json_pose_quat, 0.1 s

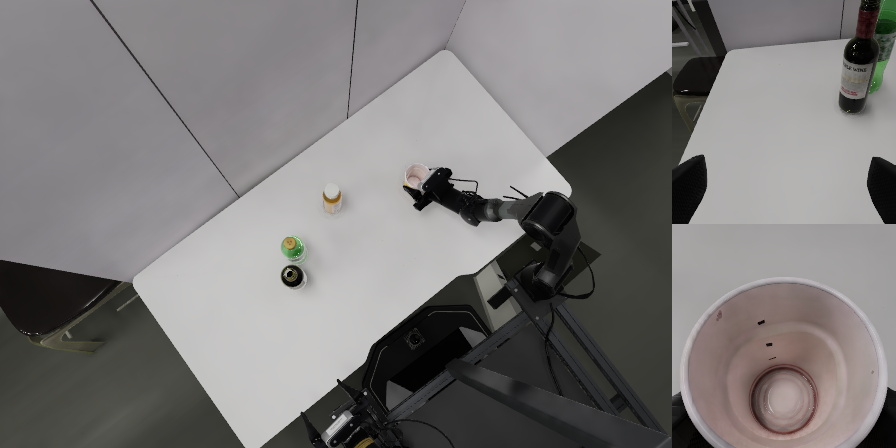R 418 -216 47, 79 17 -59, 21 -98 0, 63. L 114 334 253, 85 14 -51, 7 -99 -15, 99. Camera 257 195 1397, 14 -11 -98, -60 -80 0
{"right": {"position": [0.418, -0.216, 0.047], "rotation": [0.049, -0.888, -0.093, -0.448], "gripper": 0.063}, "left": {"position": [0.114, 0.334, 0.253], "rotation": [0.083, -0.870, 0.008, -0.487], "gripper": 0.099}}

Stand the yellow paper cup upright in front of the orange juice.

{"right": {"position": [0.417, -0.215, 0.053], "rotation": [0.049, -0.887, -0.096, -0.448], "gripper": 0.059}}
